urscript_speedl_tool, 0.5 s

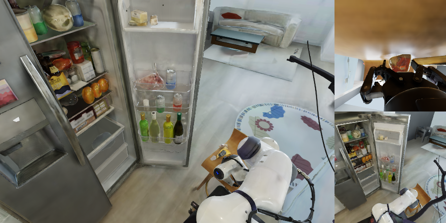R 507 1149 757, 60 55 59, -71 2 70, 87. Camera 1756, 0 66 75, 100 0 0

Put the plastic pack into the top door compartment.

speedl(in_tool([0.001, 0.000, 0.001, -0.01, 0.00, 0.00]), a=5)
rq_move(154)
